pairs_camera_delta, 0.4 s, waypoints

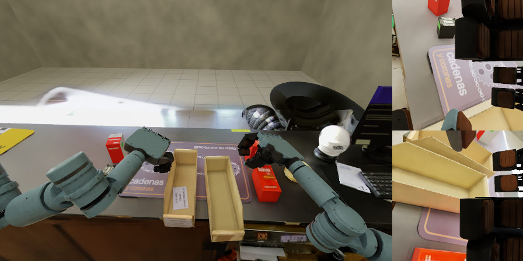R 166 95 573, -53 70 48, -10 51 -85, 37, tips -72 -74 107, -78 -119 114, -57 -134 114, -14 -82 62, 5 -92 53. L -140 112 598, -31 79 54, -13 -59 79, 41, tips -74 76 106, -77 126 112, -55 140 112, -12 83 61, 8 92 53. Base. Camera 646, 0 -81 -59

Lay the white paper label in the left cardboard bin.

R: rotation rx=+0.0 ry=+0.0 rz=+0.1 grip=+3 thumb thumb_x=+0 thumb_y=+0 thumb_z=+0 index index_x=+0 index_y=+1 index_z=+0 middle middle_x=+0 middle_y=+1 middle_z=+0 ring ring_x=+0 ring_y=+0 ring_z=+0 little little_x=+0 little_y=+0 little_z=+0 | L: position x=-18 y=-3 z=-6 rotation rx=+1.1 ry=-0.3 rz=-0.6 grip=+3 thumb thumb_x=+0 thumb_y=+1 thumb_z=+0 index index_x=+0 index_y=-1 index_z=+0 middle middle_x=+0 middle_y=-1 middle_z=+0 ring ring_x=+0 ring_y=+0 ring_z=+0 little little_x=+0 little_y=+0 little_z=+1 | base forward=+0 left=+0 turn_left=+0.1
